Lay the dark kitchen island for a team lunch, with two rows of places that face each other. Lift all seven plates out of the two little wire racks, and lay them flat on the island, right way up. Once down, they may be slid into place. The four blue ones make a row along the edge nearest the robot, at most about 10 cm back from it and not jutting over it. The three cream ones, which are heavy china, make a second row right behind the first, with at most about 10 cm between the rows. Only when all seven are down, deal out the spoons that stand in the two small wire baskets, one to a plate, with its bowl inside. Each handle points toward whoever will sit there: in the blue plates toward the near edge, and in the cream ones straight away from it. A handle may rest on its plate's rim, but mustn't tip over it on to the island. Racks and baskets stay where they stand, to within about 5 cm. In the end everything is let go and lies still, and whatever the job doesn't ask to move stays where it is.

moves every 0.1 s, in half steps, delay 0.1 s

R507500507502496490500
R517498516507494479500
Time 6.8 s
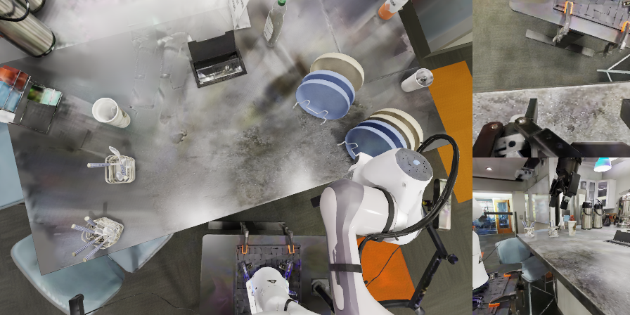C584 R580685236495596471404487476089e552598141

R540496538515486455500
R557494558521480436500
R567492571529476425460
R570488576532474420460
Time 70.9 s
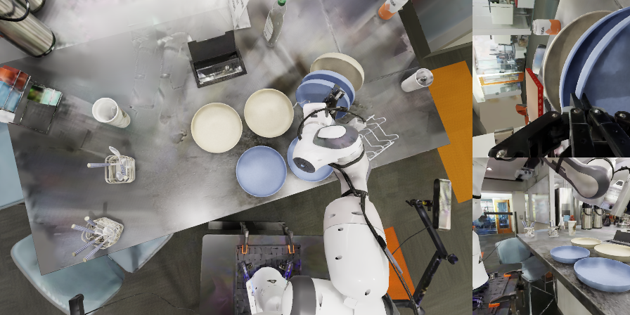C584 R597692335548534581482594470004e554615189

R497500496
R497500496
R497500496
R497500496
R497500496
R497500496
R497500496
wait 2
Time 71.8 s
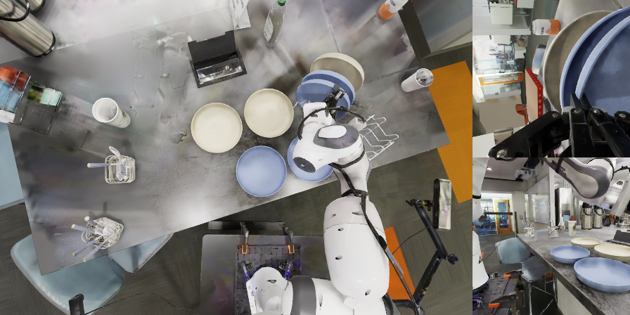C584 R597692335548535581482594470004e554615189

hold
hold
hold
hold
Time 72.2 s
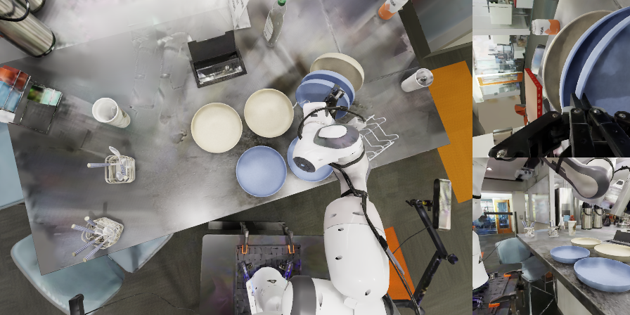C584 R597692335548535581482594470004e554614188

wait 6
R497494496508500497496
R495488497513500494496
R495462497517500491496
R495438497521502489496
R498414500519502491496
R502396500517502493496
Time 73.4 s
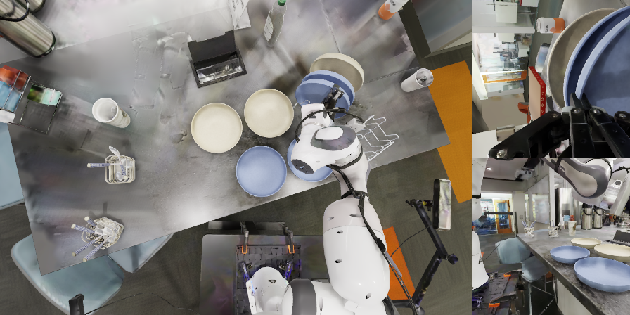C584 R595689335548532582485595472004e553613187

R506388499513502494496
R508388499509502495496
R508388499506504497496
R512386502504504497496
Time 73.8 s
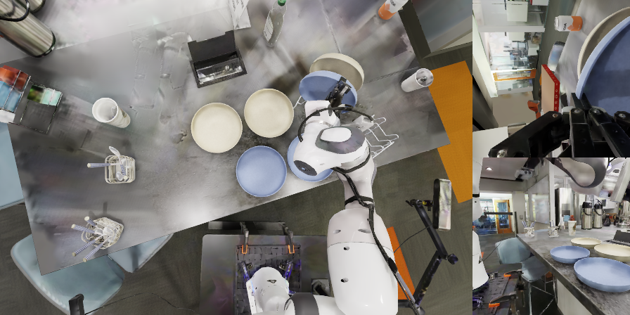C584 R594675335548527584487596477004e553610182

R504392497502506502496
R495400495503506504496
R461434472496510511496
R432466452490512516496
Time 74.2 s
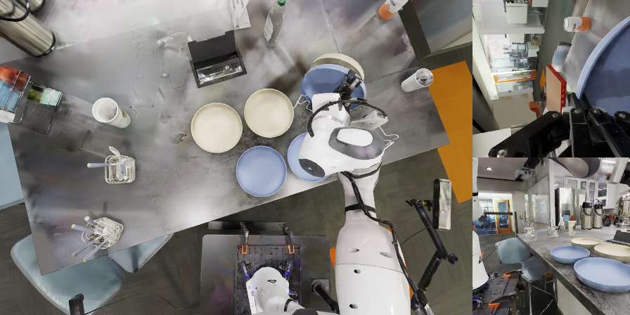C584 R593661333548529583484596476004e553607176

R404506428481514521496
R393530409477516522496
R395550395471518521496
R398562388465520520496
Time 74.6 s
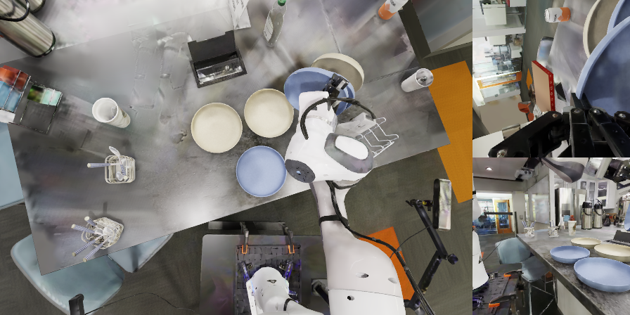C584 R576659327545542579471590469004e550603168

R401572384461518520496
R403578383457516521496
R405584383455514523496
R408588385453514523496
